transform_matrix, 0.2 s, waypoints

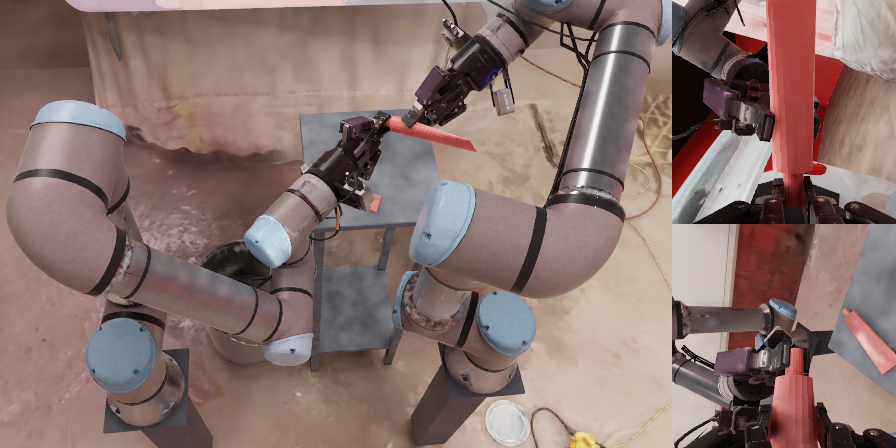R 266 -182 1125, -42 74 -53, 20 -49 -85, 38. L 293 -133 1103, 71 -70 9, -14 -26 -95, 16. Camera -396 54 1892, 52 -9 -85, -10 -99 4
right matrix: 0.887 0.200 -0.417 0.266 0.459 -0.491 0.741 -0.182 -0.056 -0.848 -0.527 1.125; gripper: 0.038
left matrix: -0.687 -0.142 0.713 0.293 -0.667 -0.265 -0.696 -0.133 0.287 -0.954 0.088 1.103; gripper: 0.016

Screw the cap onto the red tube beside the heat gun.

right matrix: 0.897 0.061 -0.437 0.265 0.423 -0.402 0.812 -0.184 -0.126 -0.914 -0.386 1.124; gripper: 0.000
left matrix: -0.683 -0.089 0.725 0.295 -0.672 -0.312 -0.672 -0.130 0.285 -0.946 0.153 1.103; gripper: 0.000
